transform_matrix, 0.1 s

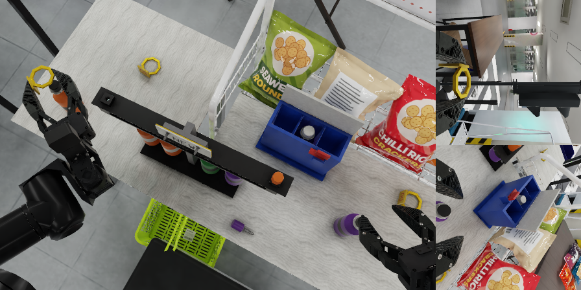R 416 -205 209, 51 49 -71, 70 -72 1, 61. L 358 520 195, 52 85 0, 85 -52 -2, 52. Camera 208 27 975, 23 12 -96, 46 -89 0
right matrix: 0.504 0.699 0.507 0.416 0.500 -0.715 0.489 -0.205 0.704 0.007 -0.710 0.209; gripper: 0.061
left matrix: 0.015 0.852 0.523 0.358 -0.007 -0.523 0.852 0.520 1.000 -0.016 -0.002 0.195; gripper: 0.052

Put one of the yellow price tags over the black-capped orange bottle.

right matrix: 0.505 0.698 0.508 0.416 0.499 -0.716 0.488 -0.206 0.704 0.007 -0.710 0.209; gripper: 0.062
left matrix: 0.008 0.859 0.512 0.361 -0.003 -0.512 0.859 0.517 1.000 -0.008 -0.002 0.170; gripper: 0.042
